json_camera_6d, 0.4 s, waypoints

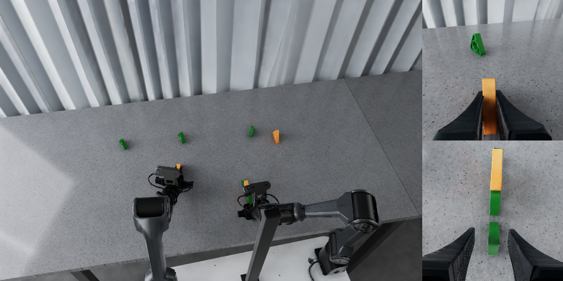R 152 241 1254, -10 10 99, 98 -16 12, 39. L -128 116 1388, 15 -59 79, 99 12 -10, 13. Camera 1206, 0 -60 -80
{"right": {"position": [0.152, 0.241, 1.254], "rotation": [-0.171, -0.982, 0.078, 0.980, -0.162, 0.117], "gripper": 0.039}, "left": {"position": [-0.128, 0.116, 1.388], "rotation": [0.037, -0.795, -0.605, 0.988, 0.119, -0.096], "gripper": 0.013}}

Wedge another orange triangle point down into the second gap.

{"right": {"position": [0.158, 0.162, 1.258], "rotation": [-0.113, -0.990, 0.079, 0.991, -0.107, 0.081], "gripper": 0.040}, "left": {"position": [-0.120, 0.097, 1.356], "rotation": [0.027, -0.782, -0.623, 0.987, 0.119, -0.107], "gripper": 0.000}}
